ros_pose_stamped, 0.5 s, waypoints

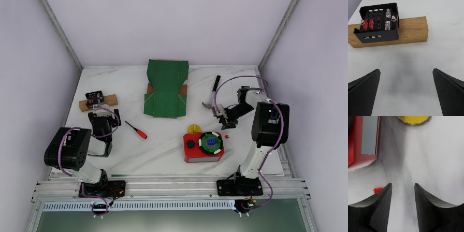R 302 -259 55, -9 63 -77, 99 17 2, 37. L 353 330 77, 95 23 -22, 21 -97 -9, 84. Camera -184 -6 960, 51 -1 -86, -1 -100 0
right_pose: {position: {x: 0.3021, y: -0.2589, z: 0.0548}, orientation: {x: -0.603, y: -0.723, z: -0.226, w: 0.252}}
right_gripper: {position: 0.0370}
left_pose: {position: {x: 0.3525, y: 0.3298, z: 0.0772}, orientation: {x: -0.779, y: -0.055, z: -0.616, w: 0.101}}
left_gripper: {position: 0.0842}

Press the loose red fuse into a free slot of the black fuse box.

right_pose: {position: {x: 0.2738, y: -0.2872, z: 0.0583}, orientation: {x: -0.622, y: -0.724, z: -0.187, w: 0.231}}
right_gripper: {position: 0.0365}
left_pose: {position: {x: 0.3526, y: 0.3298, z: 0.0773}, orientation: {x: -0.779, y: -0.055, z: -0.616, w: 0.101}}
